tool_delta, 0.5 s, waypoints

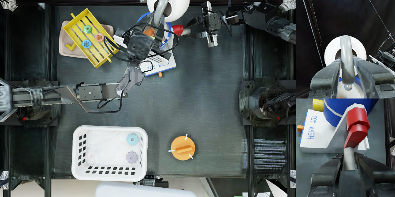R 146 763 259, -86 50 -11, -24 -22 95, 17. L 29 537 221, 43 8 90, 90 2 -44, 19. Camera 870, 1 100 1, 100 -1 0

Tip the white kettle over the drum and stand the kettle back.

R500500500500500500483 L514493494500504498481
